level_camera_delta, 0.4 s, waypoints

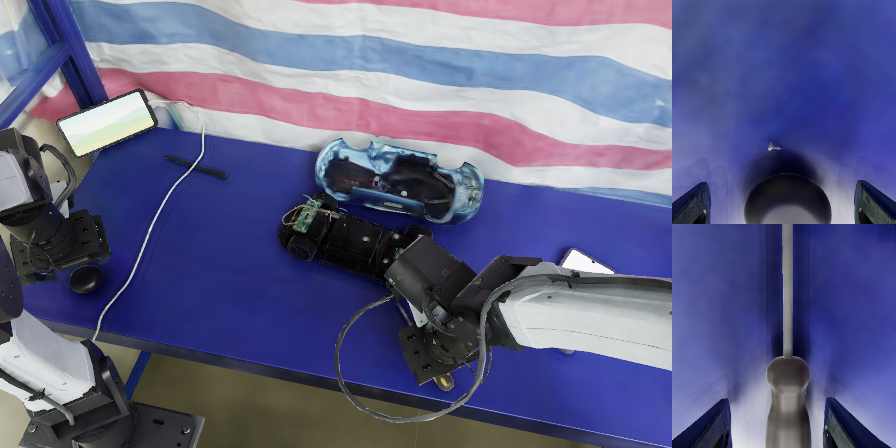R 132 678 278, -9 98 19, 91 0 41, 47. L -374 669 412, -8 98 18, 91 0 42, 71. Camera 698, 1 81 59, 100 -1 0

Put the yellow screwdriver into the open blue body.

R509509492498501497456 L507513489494500498501
